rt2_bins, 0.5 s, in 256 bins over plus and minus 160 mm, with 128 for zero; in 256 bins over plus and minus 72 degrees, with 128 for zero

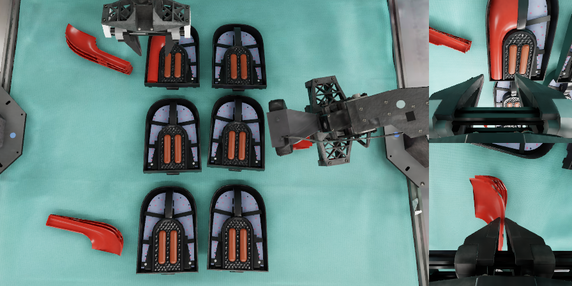R 13 -208 82, 20 7 -98, 96 17 21, 4. L 156 103 108, -17 2 -98, 2 -100 -2, 46. Camera -192 -10 791, 23 -1 -97, 1 -100 1

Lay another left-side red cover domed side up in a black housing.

0 139 157 164 153 162 89 255 93 94 161 69 113 143 78
